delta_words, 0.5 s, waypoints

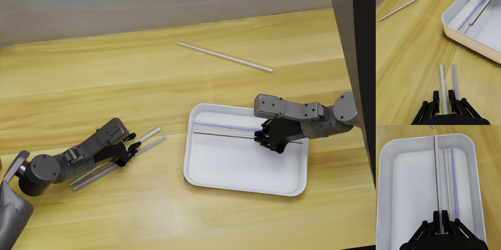R 160 1033 237, -61 79 0, 11 8 99, 5. L -126 1069 235, 65 64 42, 54 -1 -84, 17. Camera 1100, 0 97 25, 100 0 0

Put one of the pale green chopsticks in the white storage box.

R left 1 down 42 tipaway 0 close 5 L down 20 away 2 tipaway 1 tipright 1 open 1
